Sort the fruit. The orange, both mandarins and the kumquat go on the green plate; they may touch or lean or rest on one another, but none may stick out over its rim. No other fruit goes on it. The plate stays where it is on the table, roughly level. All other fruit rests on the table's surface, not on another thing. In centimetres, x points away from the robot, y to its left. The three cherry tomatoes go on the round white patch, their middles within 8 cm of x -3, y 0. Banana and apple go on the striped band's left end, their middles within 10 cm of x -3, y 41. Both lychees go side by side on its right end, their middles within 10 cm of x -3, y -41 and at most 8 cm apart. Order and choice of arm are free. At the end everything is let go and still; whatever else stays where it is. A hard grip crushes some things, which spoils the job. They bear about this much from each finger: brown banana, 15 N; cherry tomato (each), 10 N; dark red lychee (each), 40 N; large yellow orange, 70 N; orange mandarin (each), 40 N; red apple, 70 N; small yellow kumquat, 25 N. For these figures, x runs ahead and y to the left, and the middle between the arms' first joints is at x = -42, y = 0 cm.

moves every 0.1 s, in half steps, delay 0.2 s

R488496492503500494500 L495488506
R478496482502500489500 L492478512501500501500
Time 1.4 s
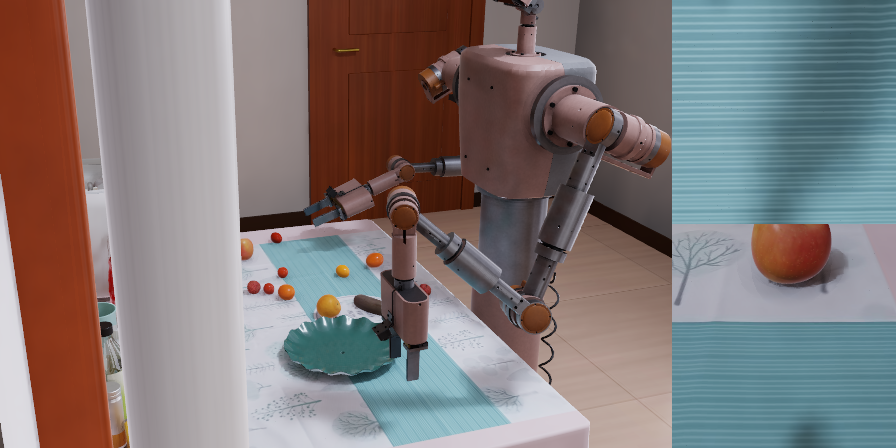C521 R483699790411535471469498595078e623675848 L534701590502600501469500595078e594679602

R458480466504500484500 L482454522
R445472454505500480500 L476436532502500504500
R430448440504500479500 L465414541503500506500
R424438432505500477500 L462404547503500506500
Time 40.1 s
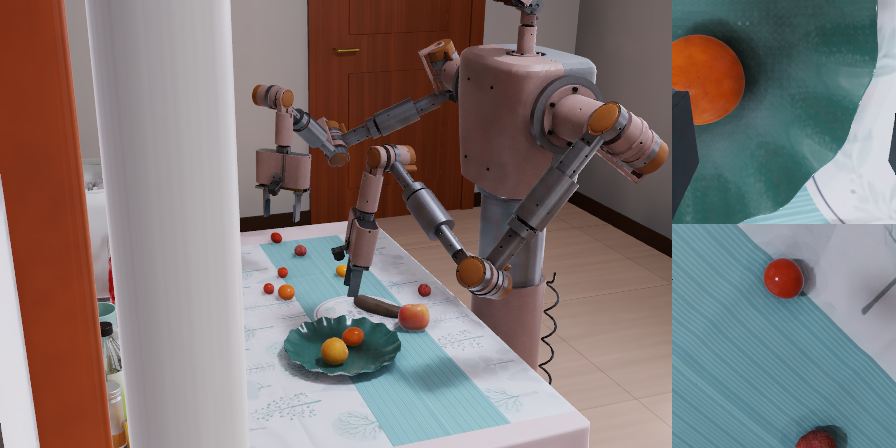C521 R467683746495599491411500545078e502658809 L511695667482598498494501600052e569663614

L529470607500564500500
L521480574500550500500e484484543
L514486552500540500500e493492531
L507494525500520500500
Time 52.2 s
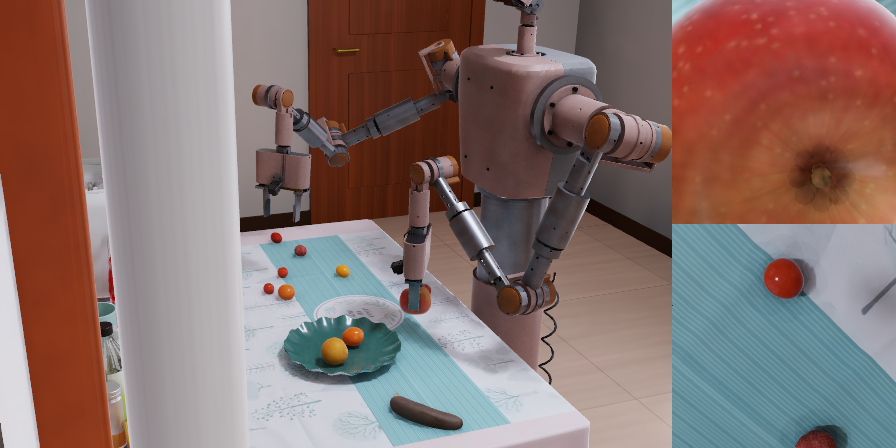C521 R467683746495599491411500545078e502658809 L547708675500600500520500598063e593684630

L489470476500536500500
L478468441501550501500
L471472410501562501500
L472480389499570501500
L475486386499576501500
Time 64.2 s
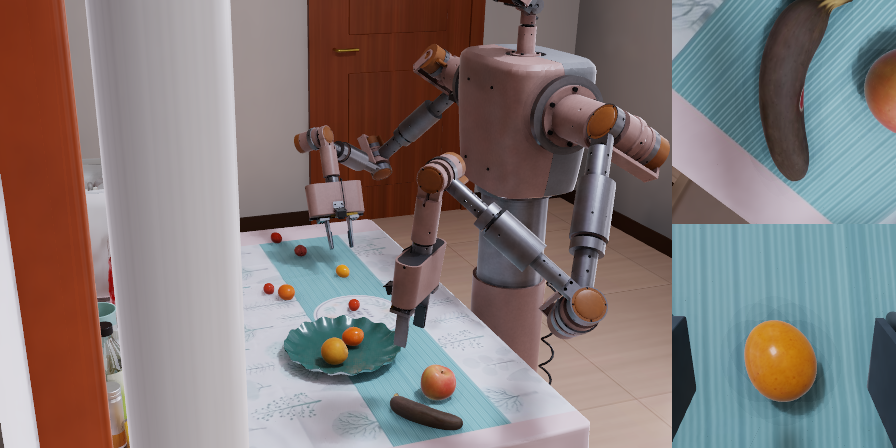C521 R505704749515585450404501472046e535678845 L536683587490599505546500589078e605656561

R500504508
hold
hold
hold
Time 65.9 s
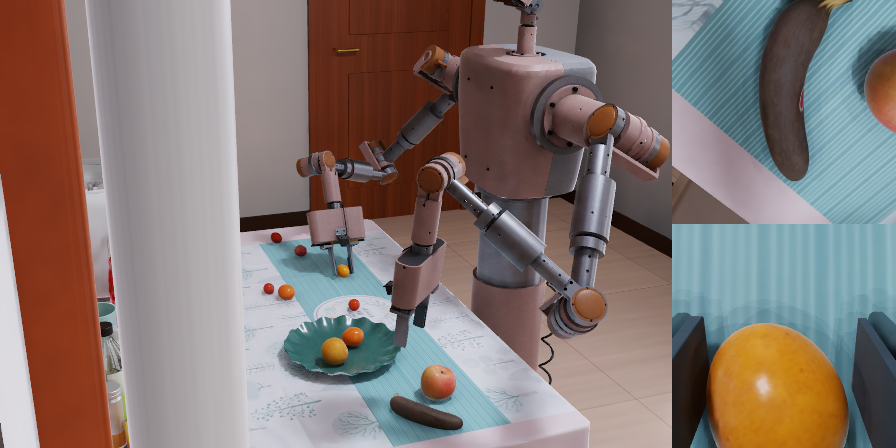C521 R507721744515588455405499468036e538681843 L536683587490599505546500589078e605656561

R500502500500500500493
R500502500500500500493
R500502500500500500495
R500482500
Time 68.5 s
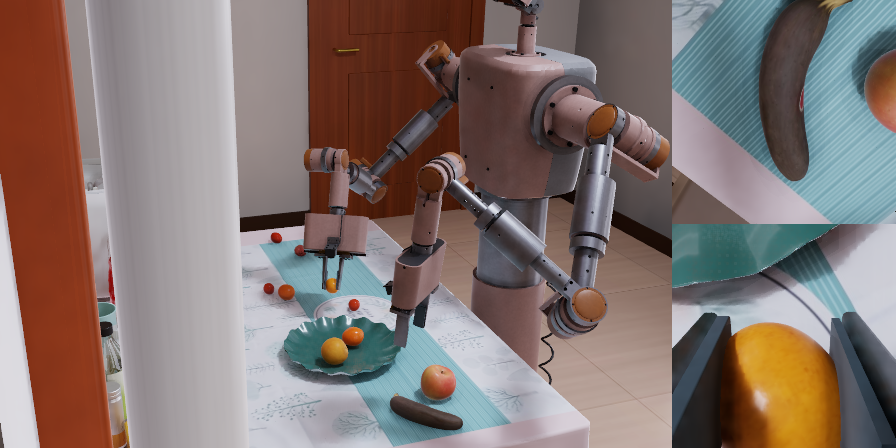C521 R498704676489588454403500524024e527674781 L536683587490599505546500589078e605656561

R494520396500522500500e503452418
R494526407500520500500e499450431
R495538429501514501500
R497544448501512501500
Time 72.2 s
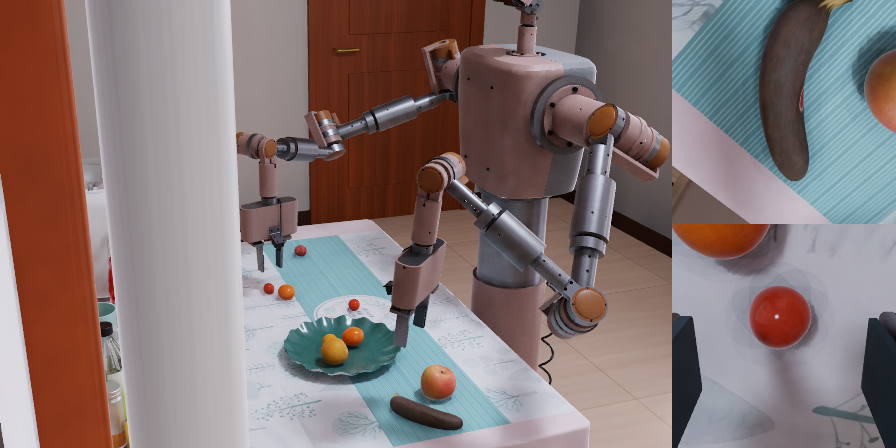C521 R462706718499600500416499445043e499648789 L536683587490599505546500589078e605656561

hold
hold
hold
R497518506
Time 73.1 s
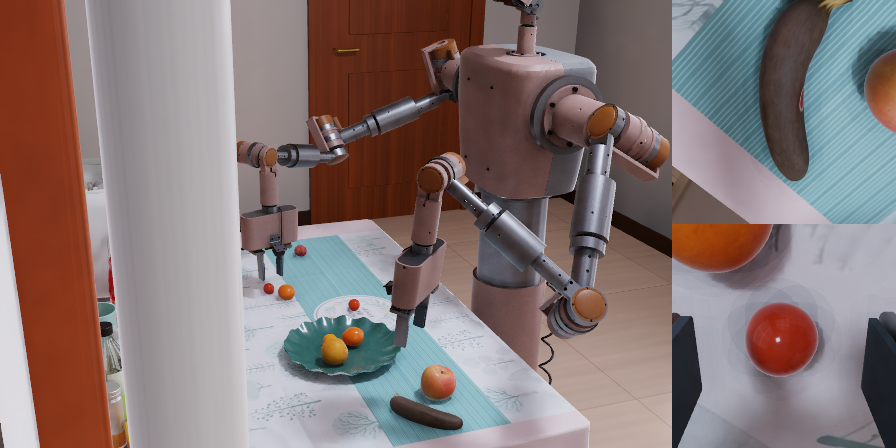C521 R462713718499600500417499444043e501652789 L536683587490599505546500589078e605656561

R501536501500500497495
R501524501501500499495
R500512500500500500495
R500504500500500500495e512512493
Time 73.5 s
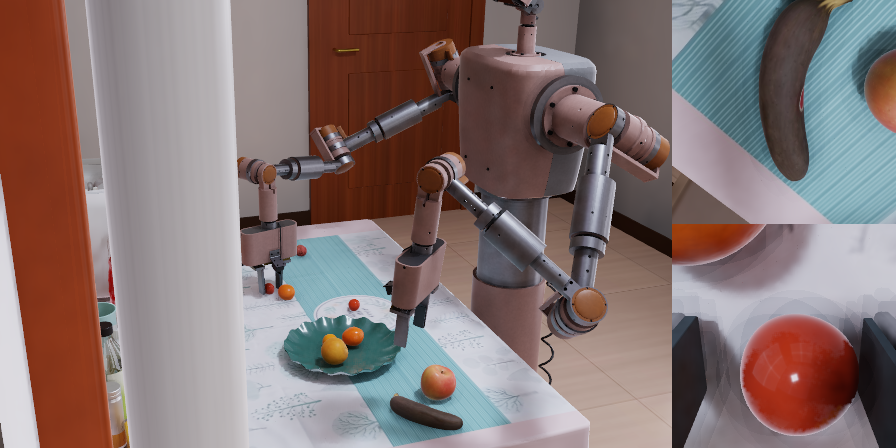C521 R461722720500600500417500445040e505657789 L536683587490599505546500589078e605656561

R500502500500500500495e514512491
R503502497499500499495
R501502499500500500495
R501502501500500500495
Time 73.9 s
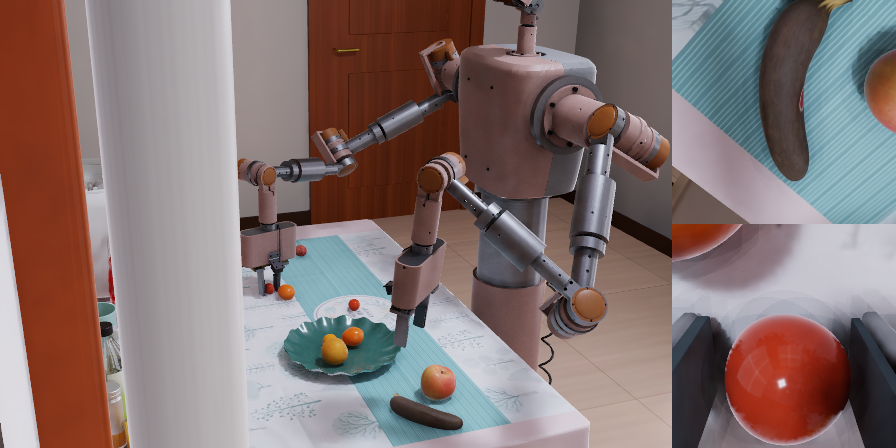C521 R461723720500600500417500445033e507659788 L536683587490599505546500589078e605656561

R500500500500500500495
R499500501500500500495
R500502500500500500495e511510491
R500502500500500500495e512510490
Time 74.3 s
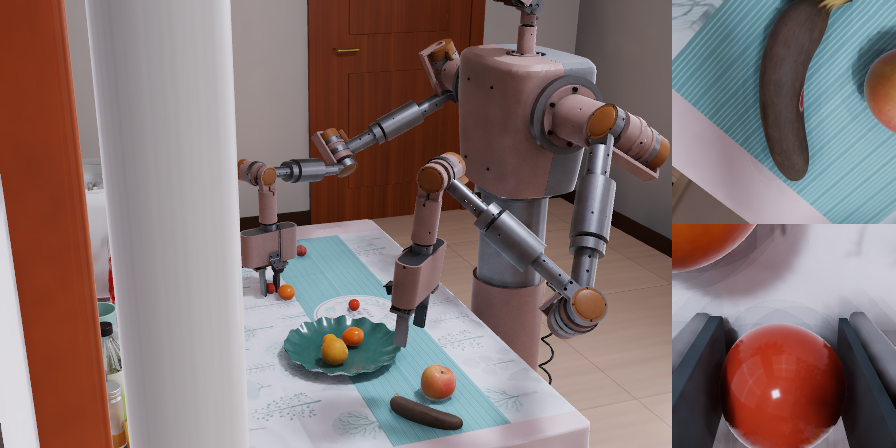C521 R461723720500600500417500445027e507659787 L536683587490599505546500589078e605656561

R503484497
R500464500
R499448501
R497436500
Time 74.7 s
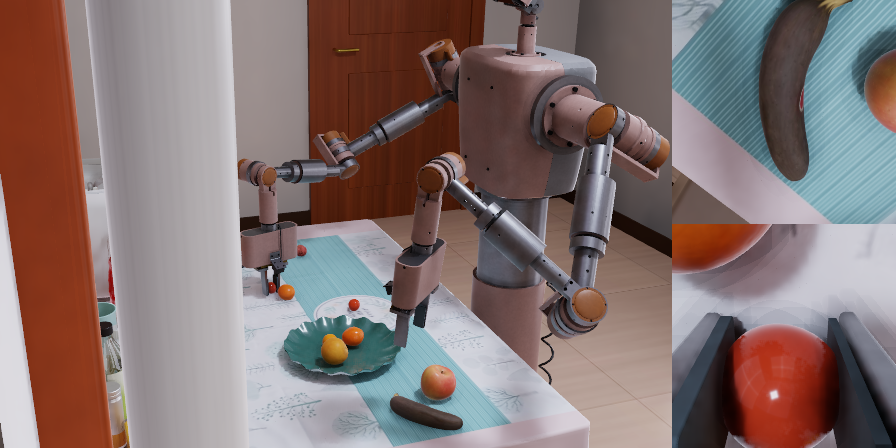C521 R462722720500600500417501444023e508659787 L536683587490599505546500589078e605656561

R497460500
R496486502e507504490
Re511508491
hold
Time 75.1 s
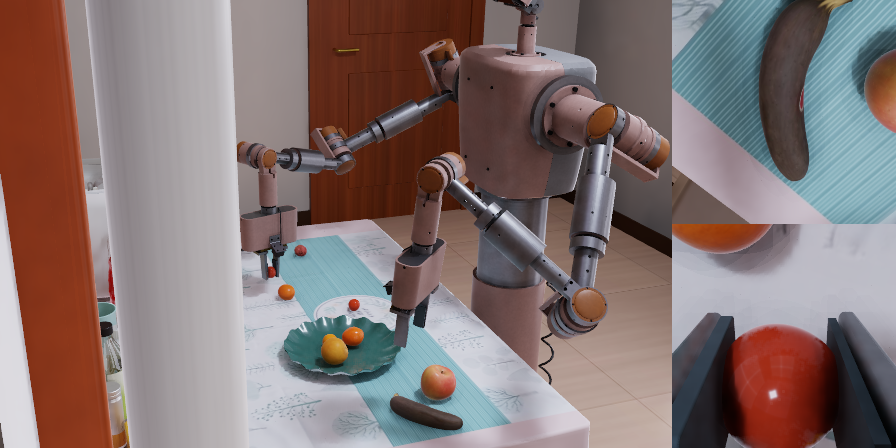C521 R461712719500600500417500444023e506656786 L536683587490599505546500589078e605656561

hold
R508486497
R518472492
R557468474
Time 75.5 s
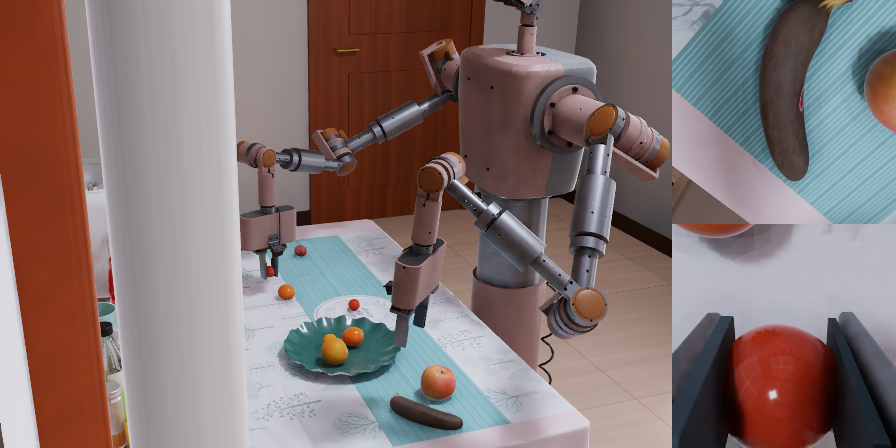C521 R461712720500600500417500445023e507657785 L536683587490599505546500589078e605656561

R591468459
R616478447
R625488445e558540456
R628498445e563538453
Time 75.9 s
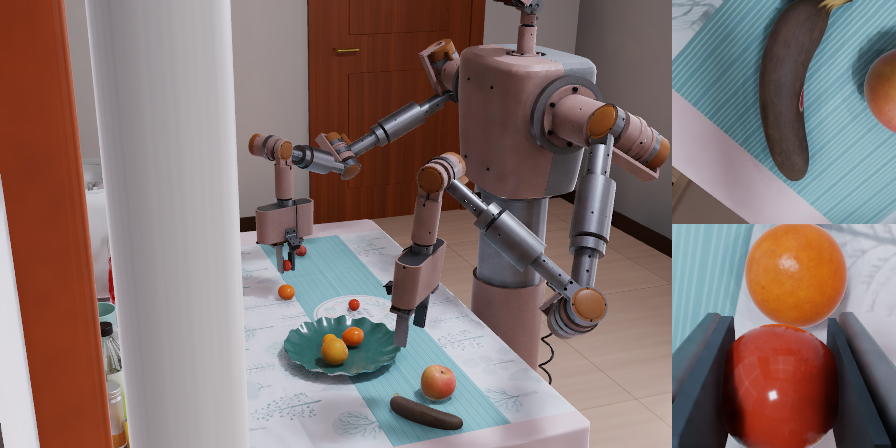C521 R475706714500600500416500446023e510660782 L536683587490599505546500589078e605656561

R627502443
R617508448
R607514452
R591524459
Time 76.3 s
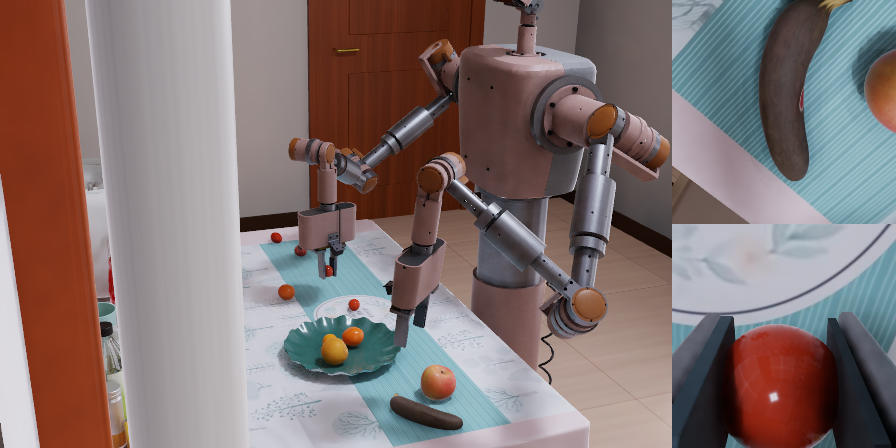C521 R500705703500600500416500445023e521667774 L536683587490599505546500589078e605656561

R581534463e532514483
R560544474e520512497
R542550482
R522548491
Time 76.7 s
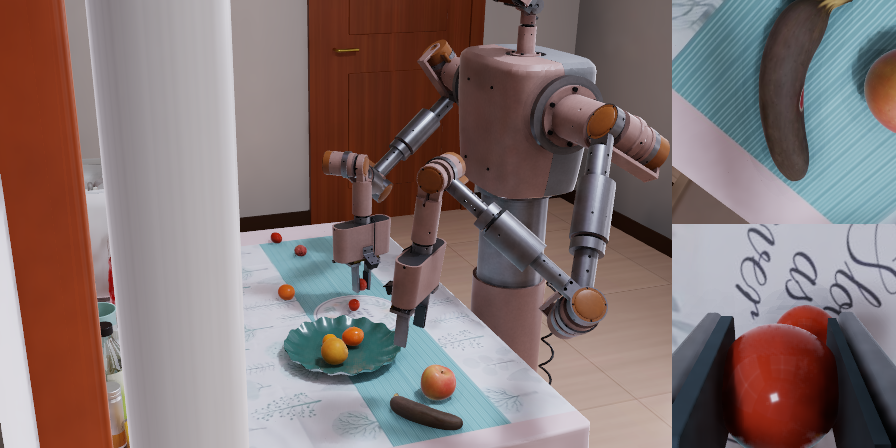C521 R520712694500600499417500444023e530671769 L536683587490599505546500589078e605656561

R511544497
R503534500e492502512
R500526500e485498510
R493512502
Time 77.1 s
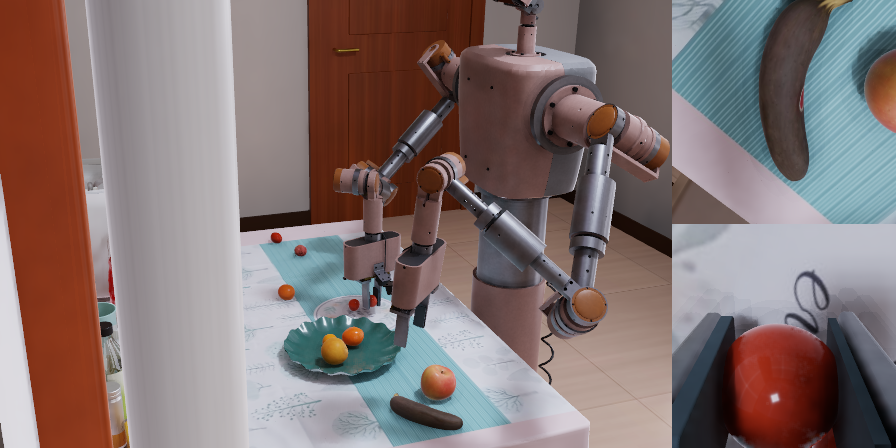C521 R524721693501600499417500444023e533673770 L536683587490599505546500589078e605656561

R494504500
R499502499500502500517
R499502499500502500517
R497500500499500501506e486492503
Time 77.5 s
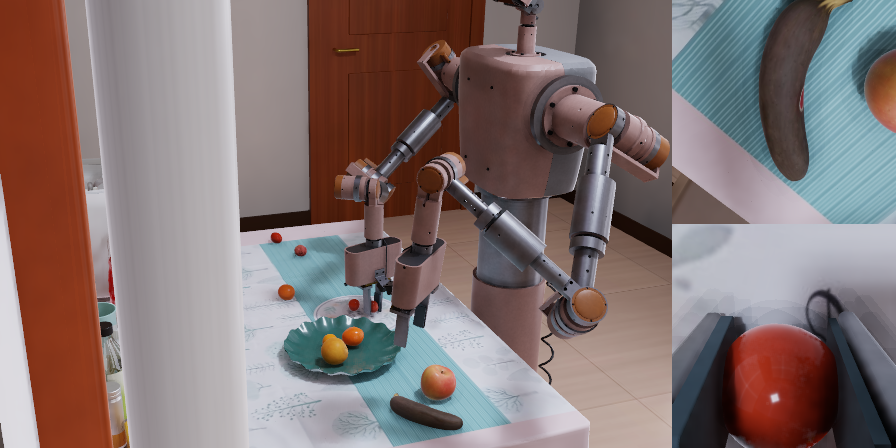C521 R524723693500600500417500444028e531673771 L536683587490599505546500589078e605656561

Re486492503
R494498500
R496498499
hold
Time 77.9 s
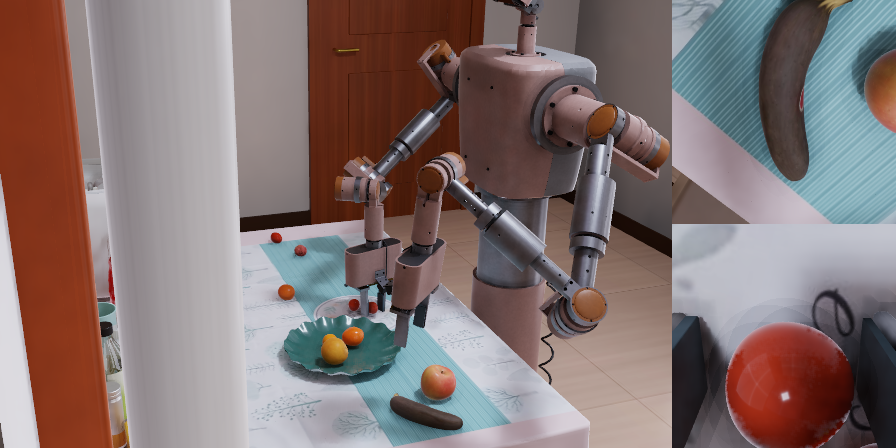C521 R523723693500600500417500444040e529672772 L536683587490599505546500589078e605656561

hold
hold
R500482500
R500466500
R511434505
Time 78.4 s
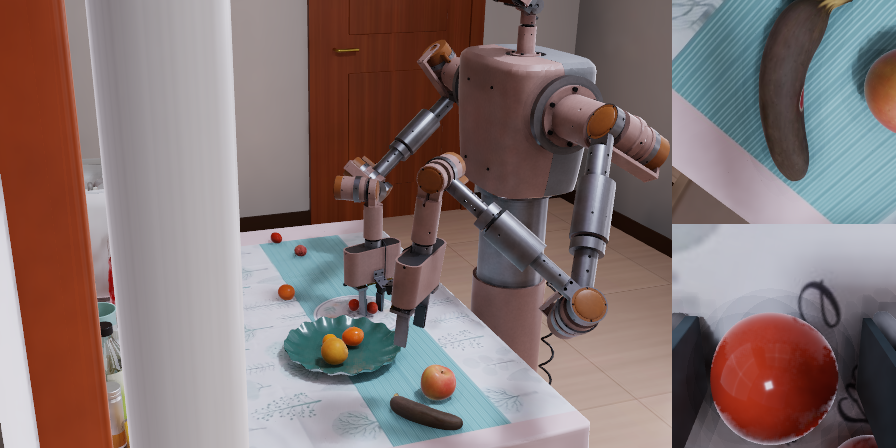C521 R523723693500600500417500445040e529672772 L536683587490599505546500589078e605656561

R524410512
R561420532500500500509e493494499
R589442551500500500509e507514512
R605472563
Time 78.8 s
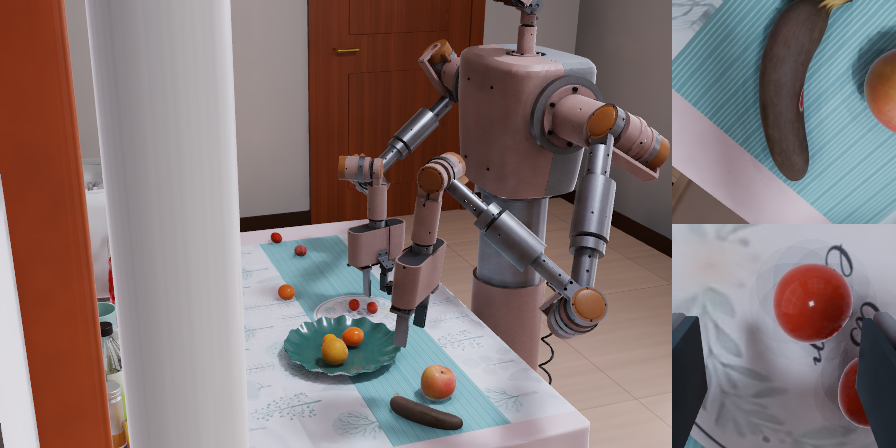C521 R527709696500600500416500446043e528670770 L536683587490599505546500589078e605656561

R608492563
R595504556
R579506547
R555508532e518518516
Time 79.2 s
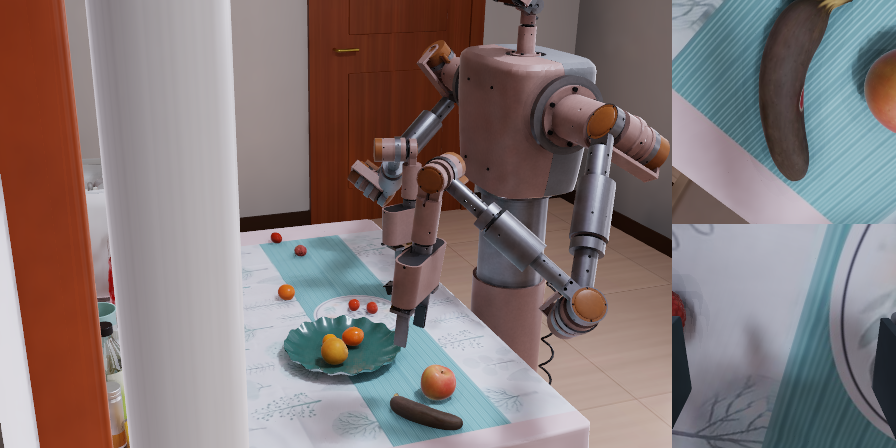C521 R547703707500600500416500445048e533675773 L536683587490599505546500589078e605656561

R536510520e506510514
R516506509
R506502503
hold
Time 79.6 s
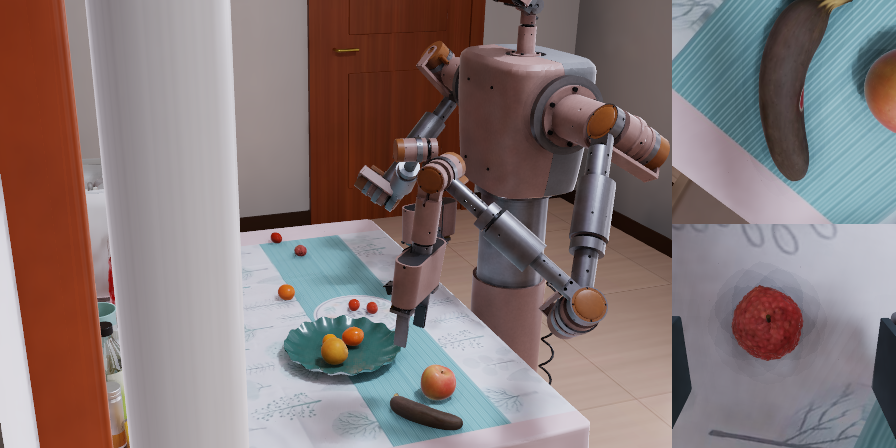C521 R558705714500600500416500445048e537679776 L536683587490599505546500589078e605656561

hold
R496516513
R492530526
R494550524
R496564519
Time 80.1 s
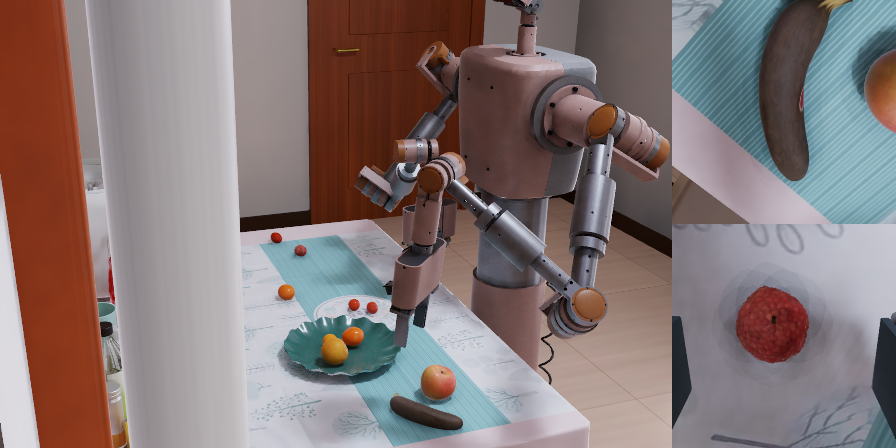C521 R557708716500600500416500445048e538681780 L536683587490599505546500589078e605656561

R499560510
R500552506
R500538503
R500528503e525516515
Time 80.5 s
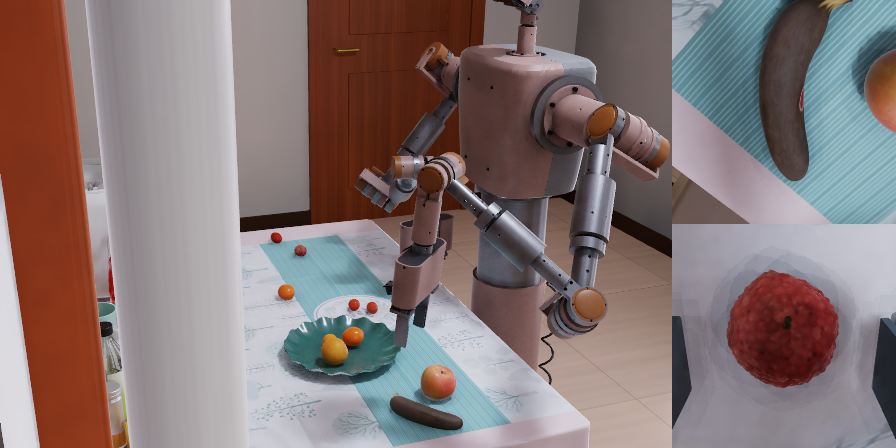C521 R556718718500600499416500445048e538684787 L536683587490599505546500589078e605656561

R499514501500500500495e526514508
R504506501500500500495
R500500500500500500492
R500502500500500500492
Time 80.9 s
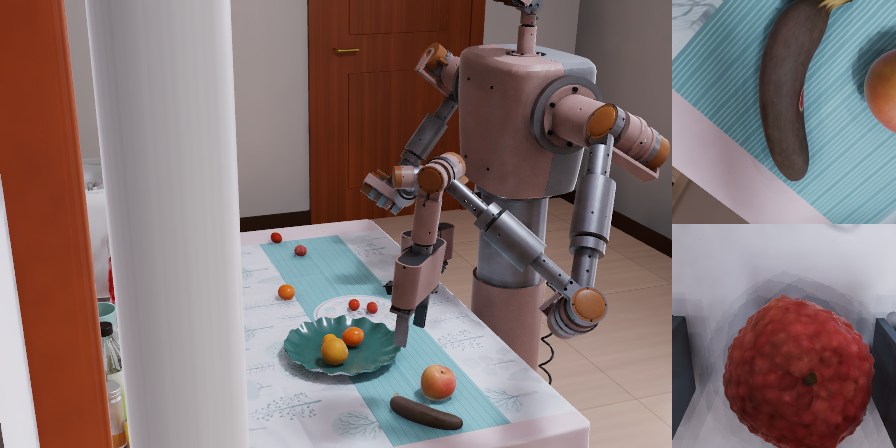C521 R557723718500600500417500445046e542686789 L536683587490599505546500589078e605656561

R500502500500500500492
R500500500500500500492e516506501
R500502500500500500492e518508501
R503502500500500500492
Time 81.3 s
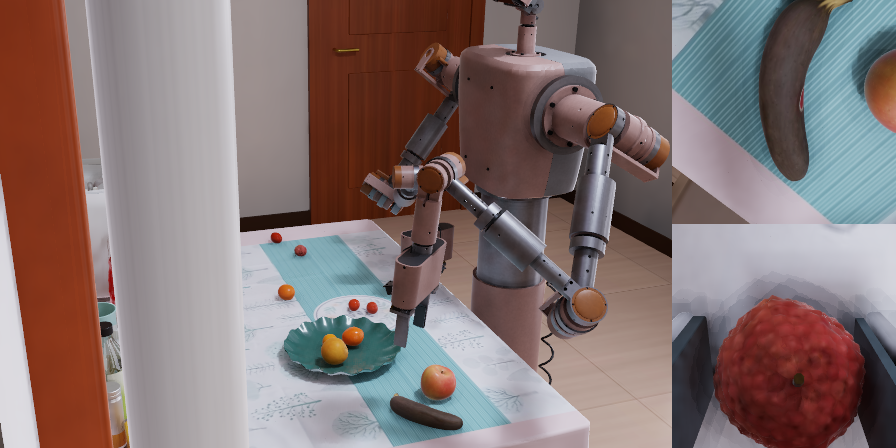C521 R556723718499600500417499444033e542686789 L536683587490599505546500589078e605656561

R500484500500500500492
R499464499500500500492
R499446499500500500492
R499438499500500500492
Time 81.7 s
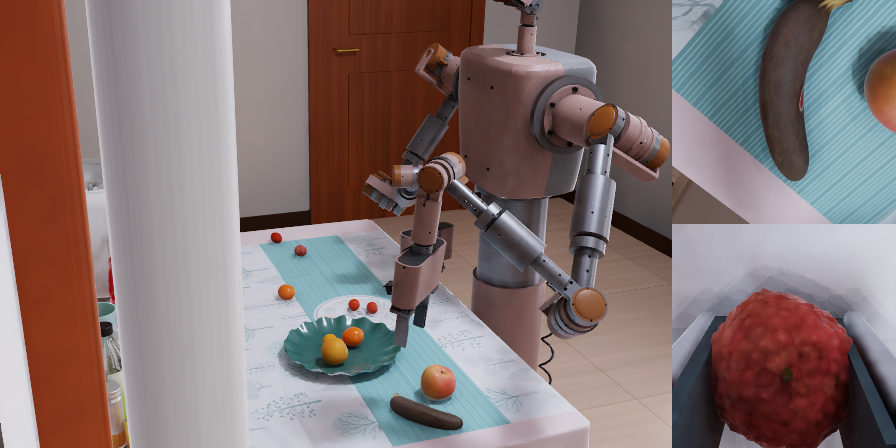C521 R557722719500600500417500445025e543686789 L536683587490599505546500589078e605656561

R500460497499500499495
R500486497499500499495
R500500500500500500506
hold
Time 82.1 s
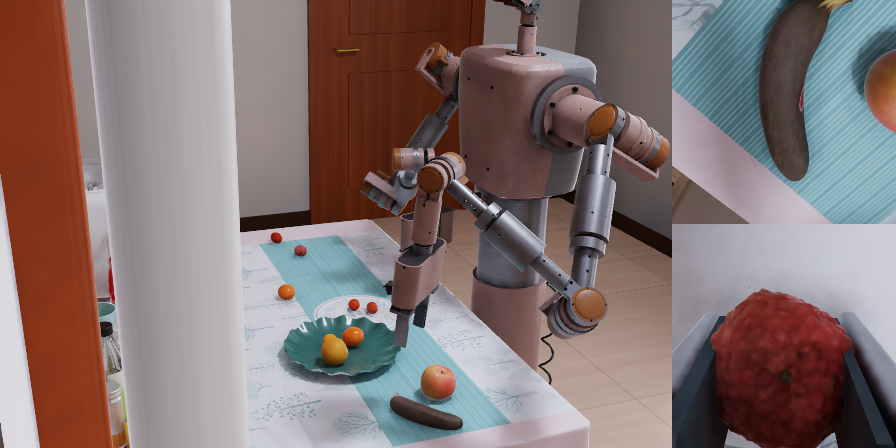C521 R557712718500600500417500445023e542684784 L536683587490599505546500589078e605656561

hold
hold
R489484509
R479468516
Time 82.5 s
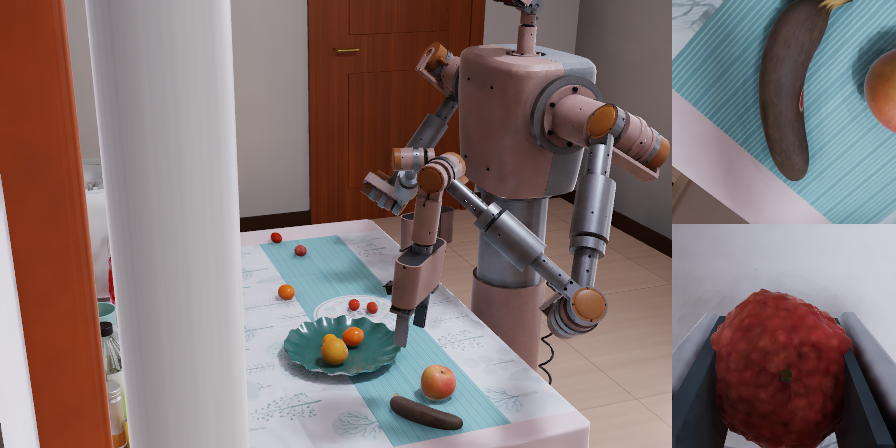C521 R557712718500600500417500445023e542684784 L536683587490599505546500589078e605656561

R445466544
R413470569
R390482589
R384490594
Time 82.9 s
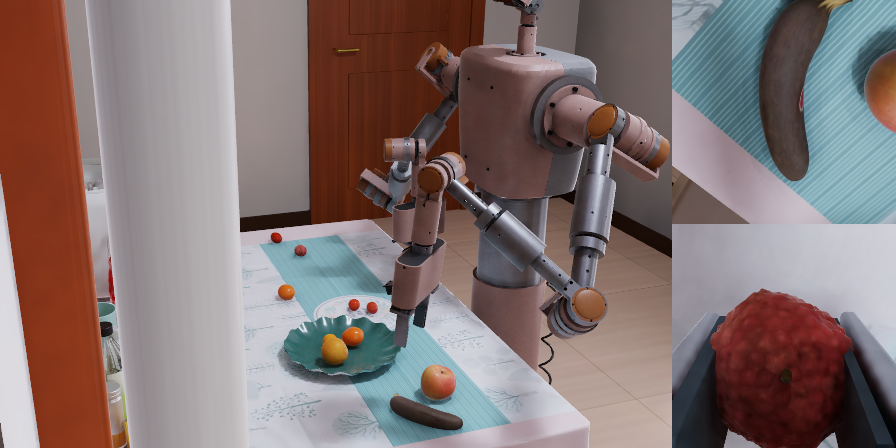C521 R550707725501600500417501444023e538683788 L536683587490599505546500589078e605656561

R380496599
R380498599
R383500599
R383502599
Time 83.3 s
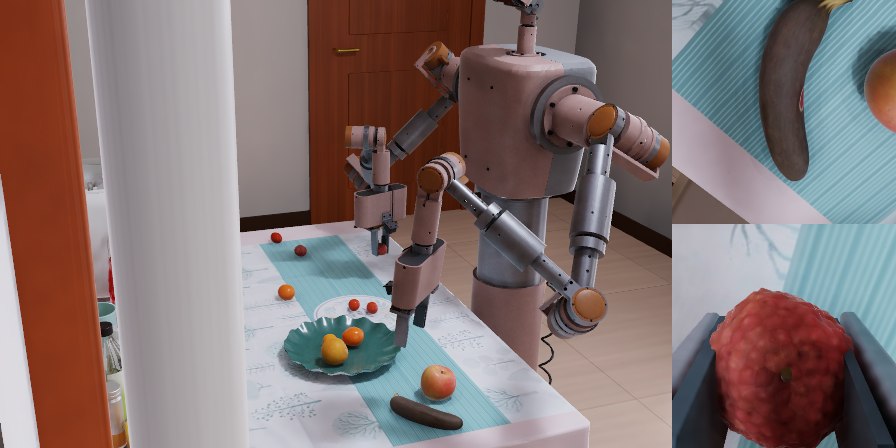C521 R527705743501600500417501444023e527680808 L536683587490599505546500589078e605656561

R390508594
R398512588
R412522577
R422532566
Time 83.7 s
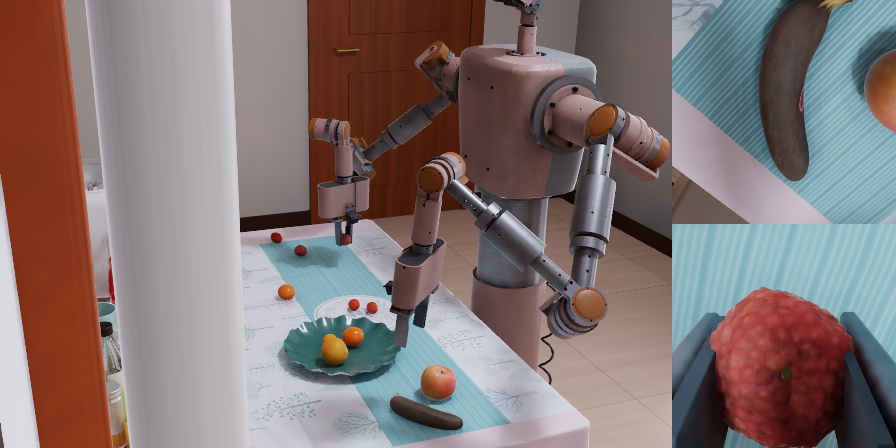C521 R505706762500600500418500443023e521675829 L536683587490599505546500589078e605656561

R441544552
R456550541
R475552526
R489550515
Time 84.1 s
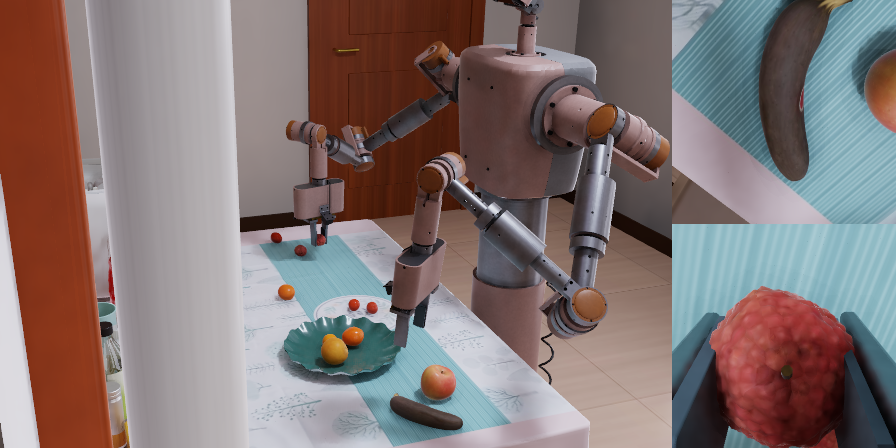C521 R489712774500600500417499444023e521671841 L536683587490599505546500589078e605656561

R497540506
R500530503
R501516501
R501508501
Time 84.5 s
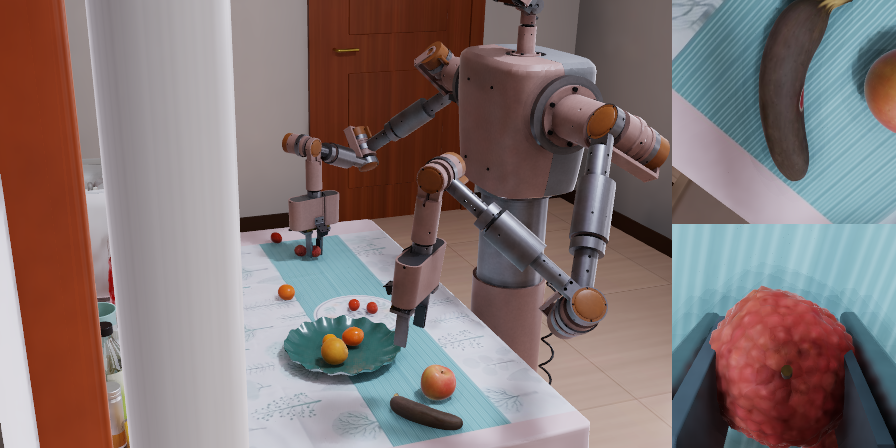C521 R487721776500600500417500445023e524672844 L536683587490599505546500589078e605656561

R500504500500500500522
R500502500500500500522
R500502500500500500508
hold
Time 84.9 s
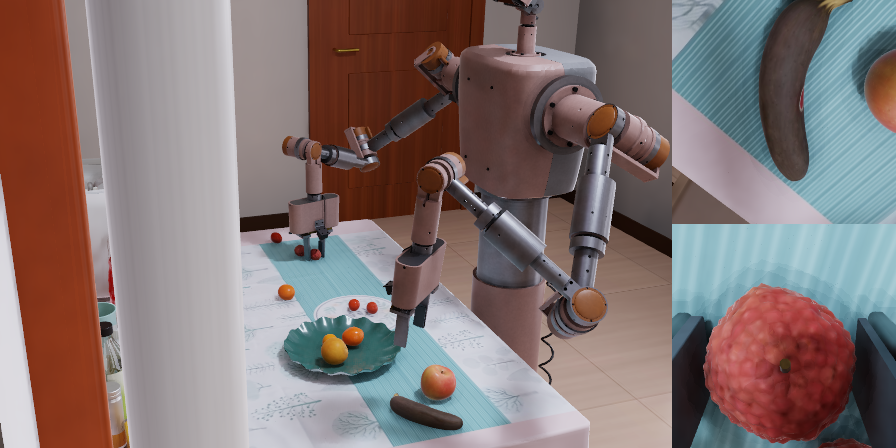C521 R487723776500600500416500445041e525673845 L536683587490599505546500589078e605656561

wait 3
R500484500
R500466500
R493436507
R484412515
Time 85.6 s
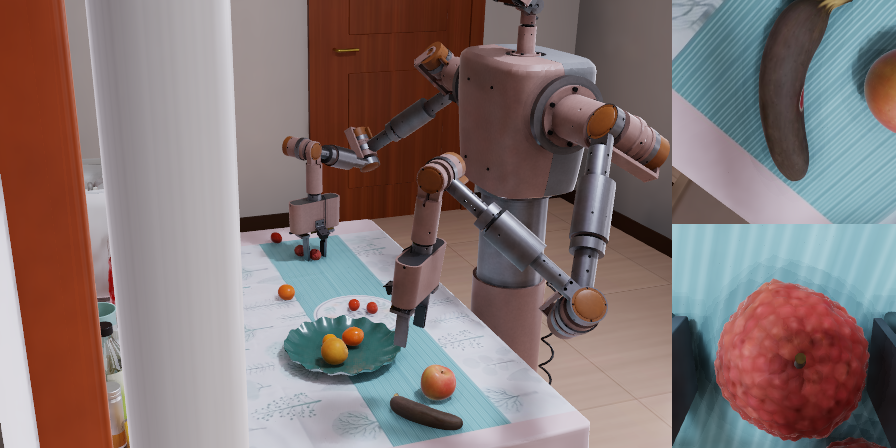C521 R488722777501600501417501445045e524672845 L536683587490599505546500589078e605656561

R452420543
R426438570
R414468586
R414488589
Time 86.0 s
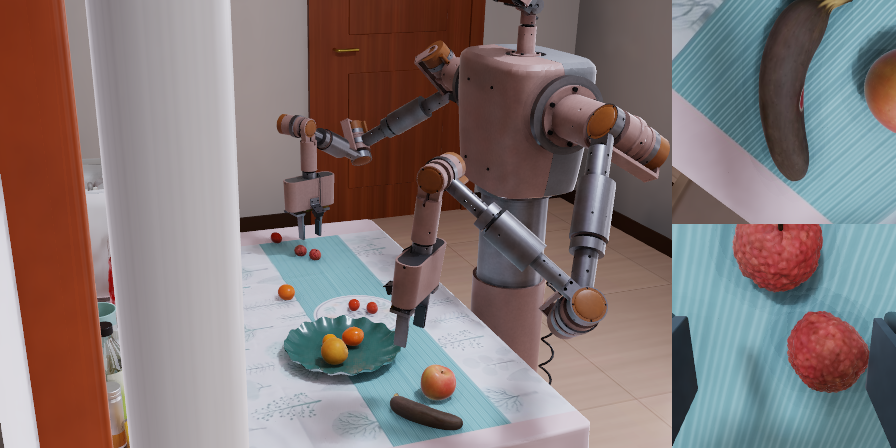C521 R480706784500600500417500444045e519666847 L536683587490599505546500589078e605656561

R426500579
R439502566
R458506542
R474508528
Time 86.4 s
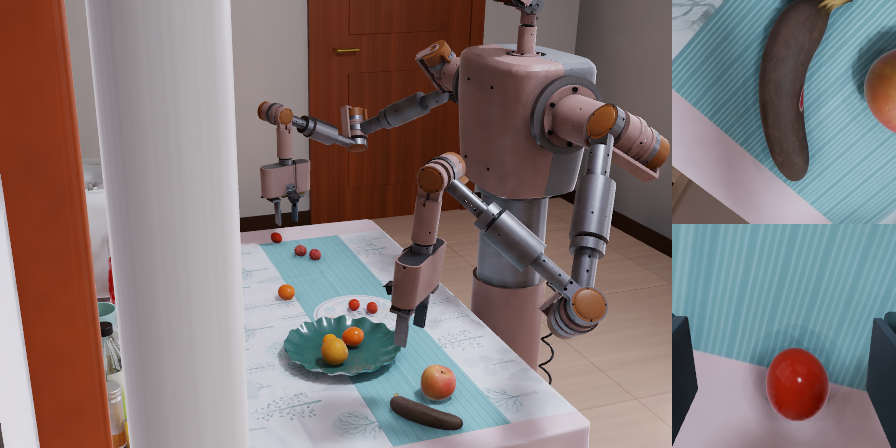C521 R466705799500600500417500444045e517660854 L536683587490599505546500589078e605656561

R488506513
R496502504
hold
hold
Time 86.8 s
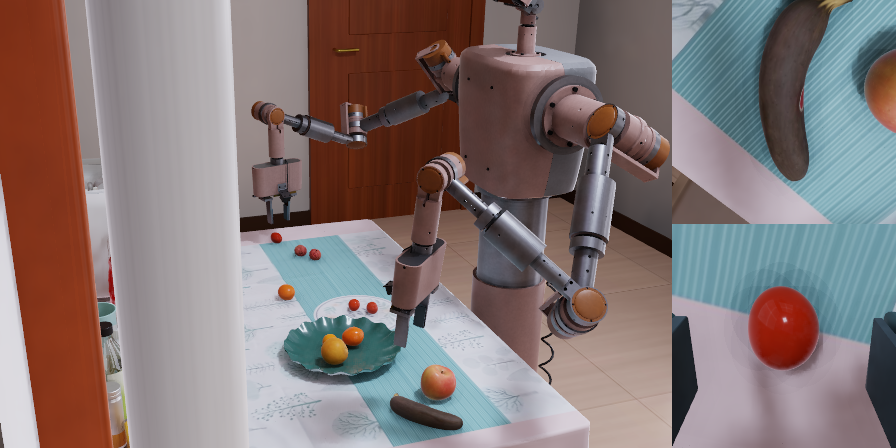C521 R461706803500600500417500445045e517659856 L536683587490599505546500589078e605656561

R496516507
R492534514
R492552517
R494562519
R498556514
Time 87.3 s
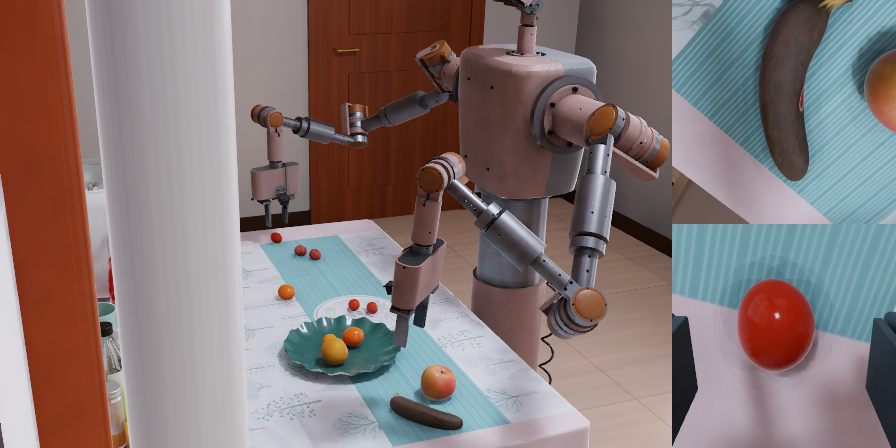C521 R459710804500600500417500444045e518659857 L536683587490599505546500589078e605656561

R500548508
R500536503500500500495
R500526503500500500495
R500512500500500500495
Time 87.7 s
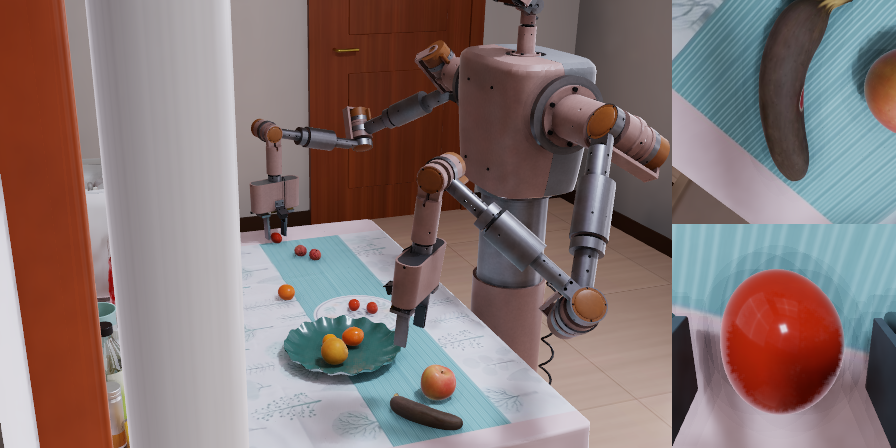C521 R458720807500600500417500445044e521661858 L536683587490599505546500589078e605656561

R500504500500500500495
R500502500500500500495
R500502500500500500495
R500502500500500500495
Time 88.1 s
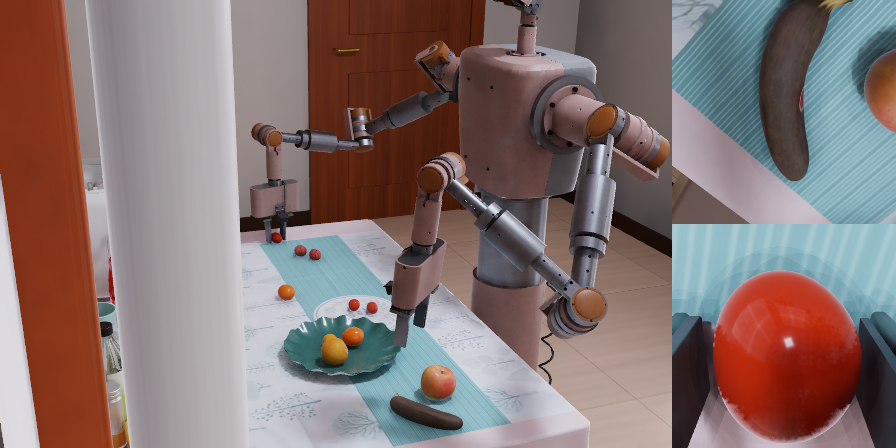C521 R458722808500600500417500445038e522662858 L536683587490599505546500589078e605656561

R501502501500500500495
R500502500500500500495
R500502500500500500495
R501500499500500500495
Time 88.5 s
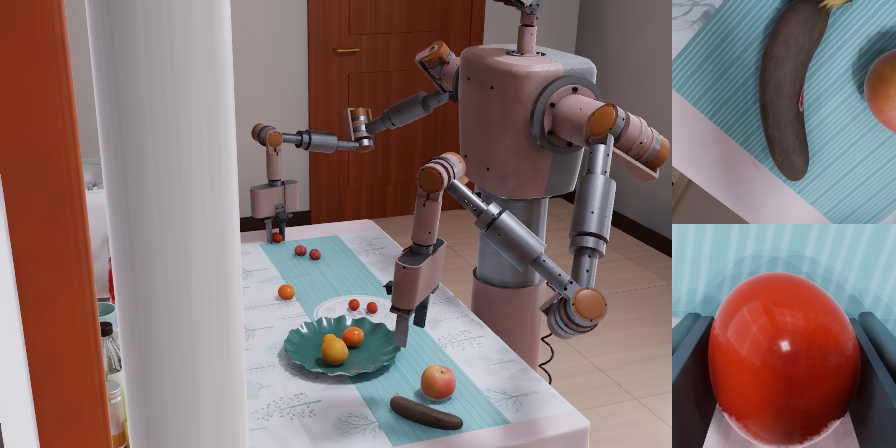C521 R458723808500600500417500445031e522662858 L536683587490599505546500589078e605656561

R500500500500500500495
R500484500
R500466500
R500448500
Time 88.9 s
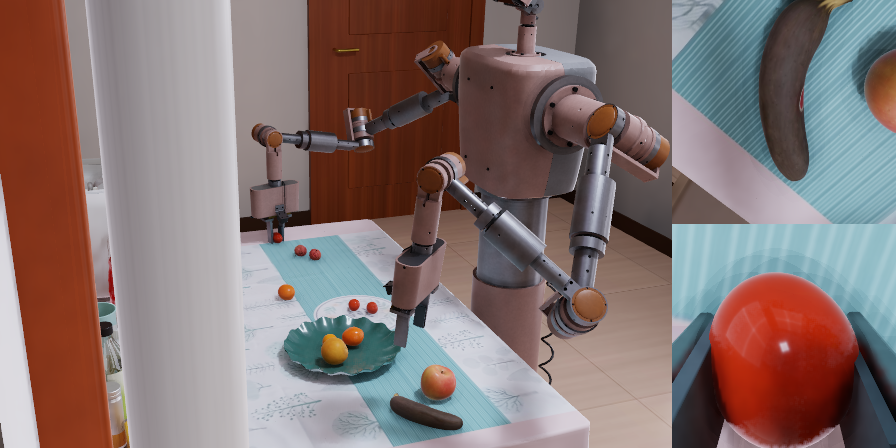C521 R459723808500600500417500445026e522662858 L536683587490599505546500589078e605656561

R499436499
R497458500
R497486500
hold
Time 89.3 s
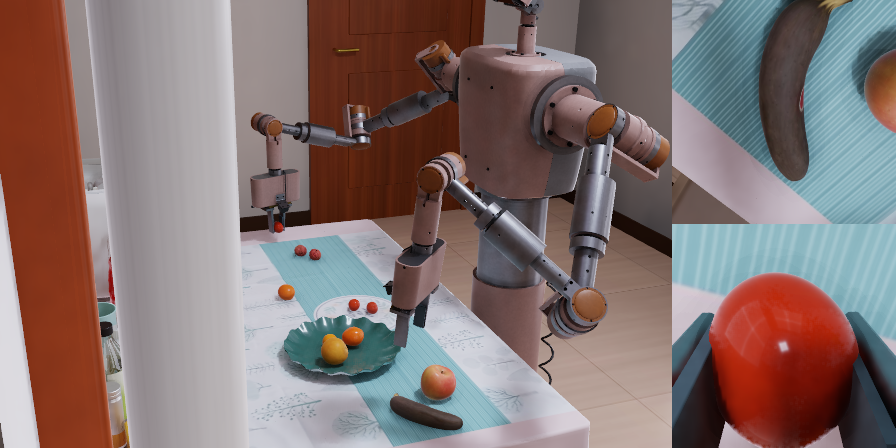C521 R459714807500600500417500445026e520660858 L536683587490599505546500589078e605656561

hold
hold
R507484487
R512468476
R526466434
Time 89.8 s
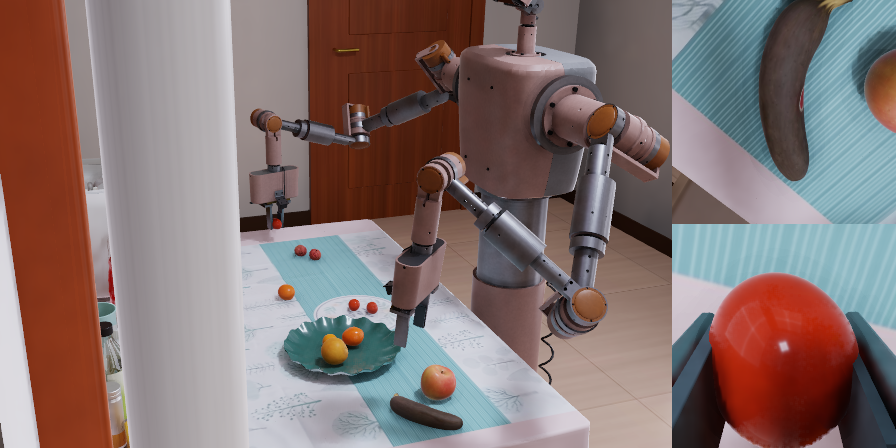C521 R459712807500600500417500445026e519659857 L536683587490599505546500589078e605656561

R539468397
R551478372
R555488365
R557496359
